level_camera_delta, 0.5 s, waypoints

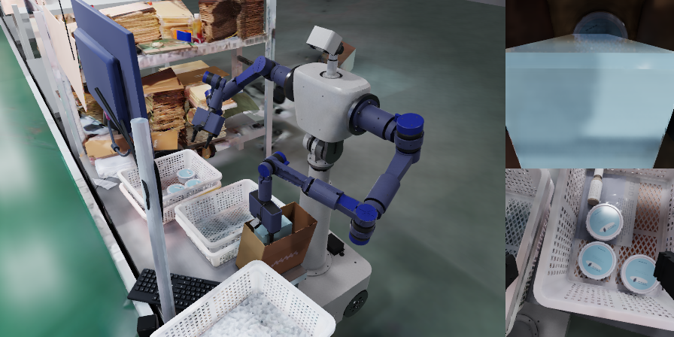R -242 866 1474, -38 81 -44, -76 0 65, 82. L 44 985 1017, 1 100 0, -54 1 84, 76. Camera 1188, 0 56 83, 100 0 0

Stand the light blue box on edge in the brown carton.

R500500500500500500501 L519441487495503509501
